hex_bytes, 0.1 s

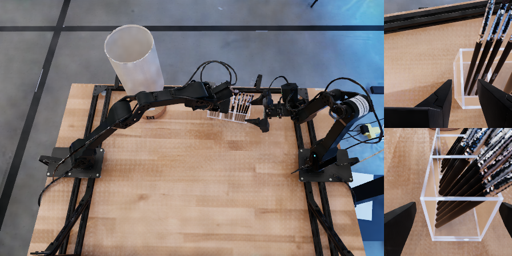R 243 974 535, -89 43 18, 20 0 98, 79. L 72 940 556, 18 87 47, 97 -8 -23, 24. Camera 1029, 0 90 43, 100 0 0

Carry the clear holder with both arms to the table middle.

8047F98417F27F38132207F07FF833800800800B5B
